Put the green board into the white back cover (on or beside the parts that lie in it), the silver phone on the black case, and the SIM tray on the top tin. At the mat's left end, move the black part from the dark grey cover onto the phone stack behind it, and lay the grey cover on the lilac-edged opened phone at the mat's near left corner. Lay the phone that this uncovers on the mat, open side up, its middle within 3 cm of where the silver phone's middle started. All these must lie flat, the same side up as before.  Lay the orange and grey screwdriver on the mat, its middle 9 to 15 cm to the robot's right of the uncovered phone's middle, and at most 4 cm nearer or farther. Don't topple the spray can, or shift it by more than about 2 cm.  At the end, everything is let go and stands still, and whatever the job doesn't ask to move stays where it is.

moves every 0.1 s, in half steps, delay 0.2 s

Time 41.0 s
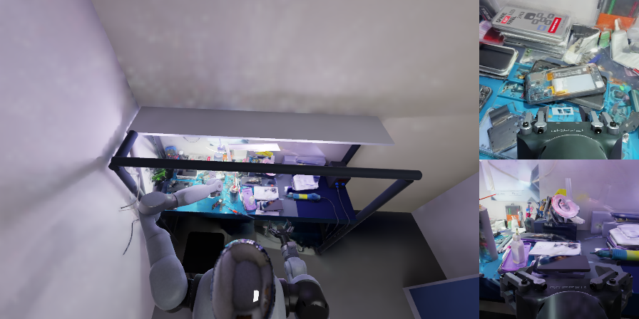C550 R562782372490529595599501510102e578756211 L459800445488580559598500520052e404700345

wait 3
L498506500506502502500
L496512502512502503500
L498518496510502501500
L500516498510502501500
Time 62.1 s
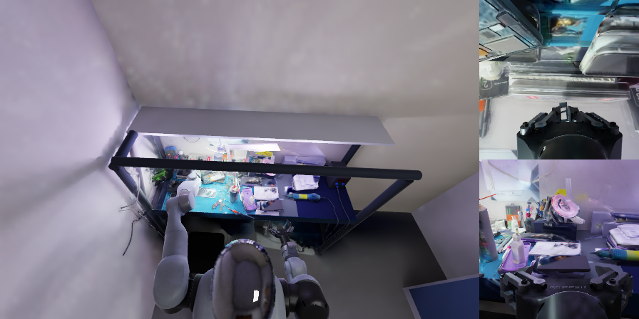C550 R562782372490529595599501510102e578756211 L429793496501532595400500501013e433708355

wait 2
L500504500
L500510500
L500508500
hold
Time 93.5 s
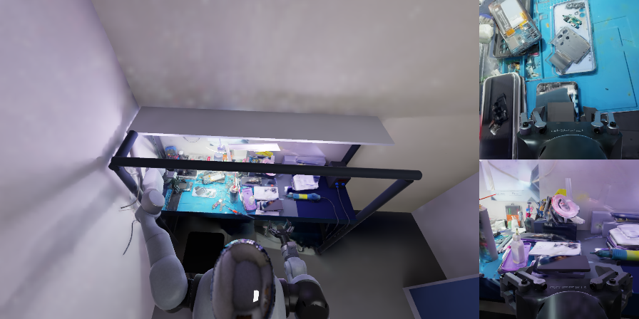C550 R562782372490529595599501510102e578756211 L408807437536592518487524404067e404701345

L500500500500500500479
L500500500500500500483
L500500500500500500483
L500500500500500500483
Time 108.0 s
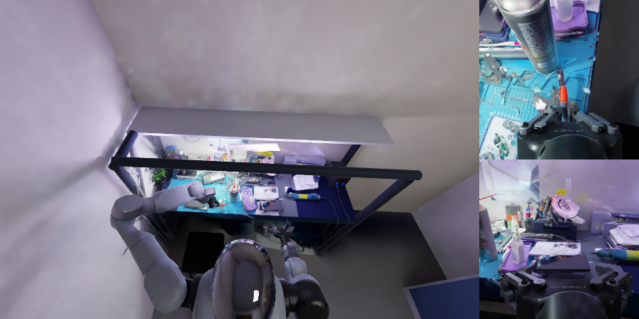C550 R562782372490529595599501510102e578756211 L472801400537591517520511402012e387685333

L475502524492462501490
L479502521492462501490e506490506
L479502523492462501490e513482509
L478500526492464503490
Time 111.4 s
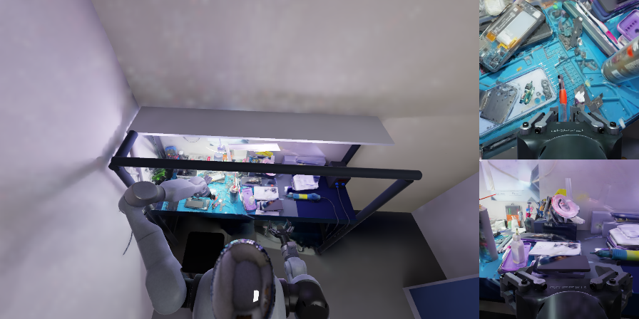C550 R562782372490529595599501510102e578756211 L461800412520595524585495448020e400668340

L484476435510496495500e452472447
L486476433510496497500e456472447
L486476441508496497500
L490482447506498496500
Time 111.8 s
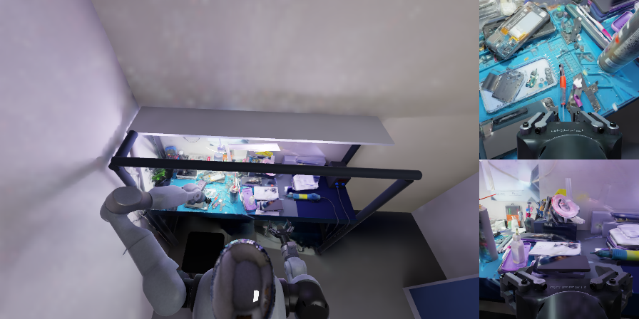C550 R562782372490529595599501510102e578756211 L456793403520592533587498451020e391663330

L491484460506498498500
L496492474
L499492480502500500500
L495490482504500500500
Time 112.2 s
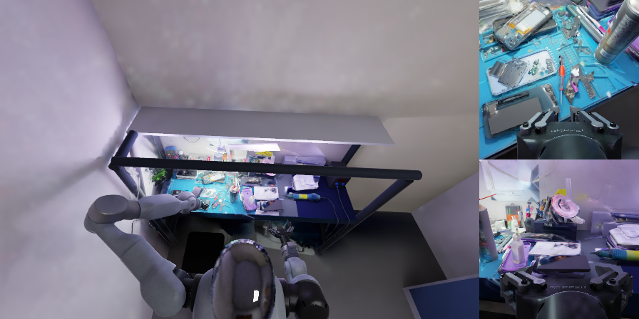C550 R562782372490529595599501510102e578756211 L453789395520590537589499454020e383661321

L497490480504500498500
L497492482
L497494486504498500500e493494486
L497494486e493494486
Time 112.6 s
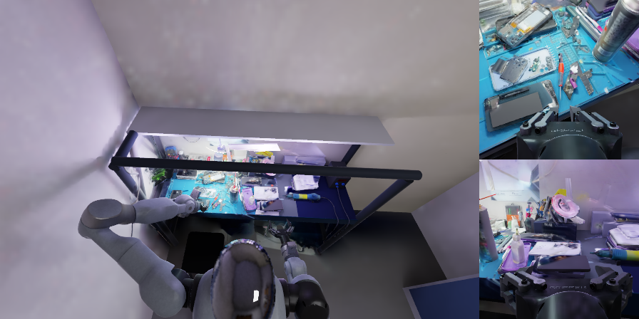C550 R562782372490529595599501510102e578756211 L452788392521589540589500455020e380662317

L499494482
L499494486502500498500
L499496492
L502500496
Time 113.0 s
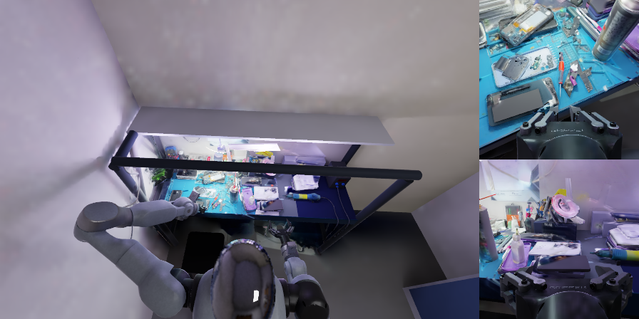C550 R562782372490529595599501510102e578756211 L451786389520589542590500456020e378661314

hold
hold
hold
hold
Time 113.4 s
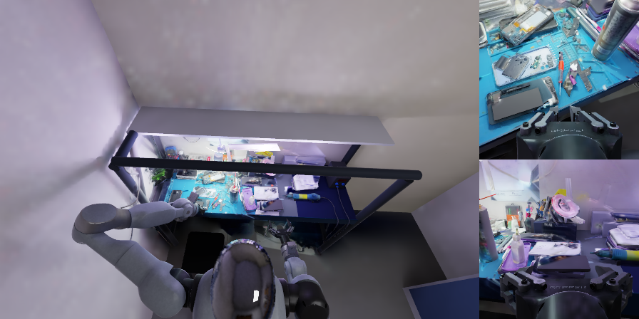C550 R562782372490529595599501510102e578756211 L451786389521588542590500456020e377662313

hold
hold
hold
hold
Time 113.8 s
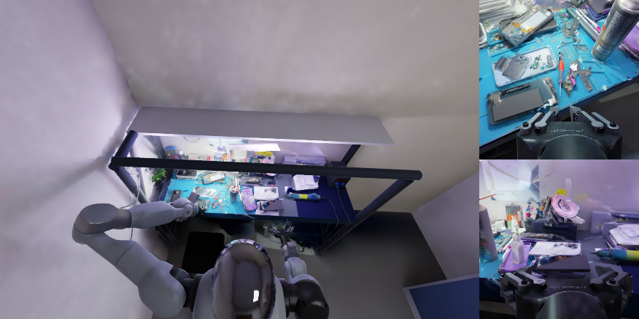C550 R562782372490529595599501510102e578756211 L451786389521588542590500456020e377662313

hold
hold
hold
hold
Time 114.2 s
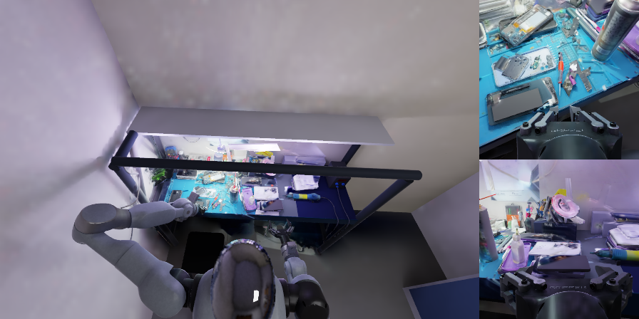C550 R562782372490529595599501510102e578756211 L451786389521588542590500456020e377662313

done
